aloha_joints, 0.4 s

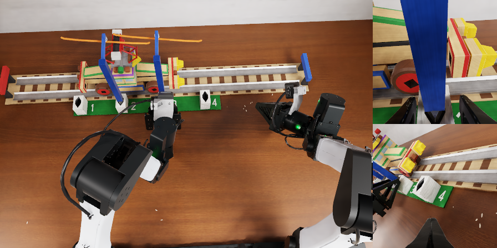R joints -14 101 40 23 -59 6, 393 -199 105, 60 73 -32, 45 -64 -62, 0. L joints -31 124 42 64 -30 -6, 449 76 57, 96 -1 -26, -2 -100 -2, 39. Camera 29 22 899, 37 -1 -93, -4 -100 0
[-0.544, 2.157, 0.739, 1.118, -0.515, -0.107, 0.42, -0.250, 1.764, 0.690, 0.396, -1.029, 0.106, 0.00]

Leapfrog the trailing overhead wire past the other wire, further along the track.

[-0.580, 2.033, 0.584, 1.202, -0.576, -0.111, 0.43, -0.250, 1.764, 0.690, 0.396, -1.029, 0.106, 0.00]
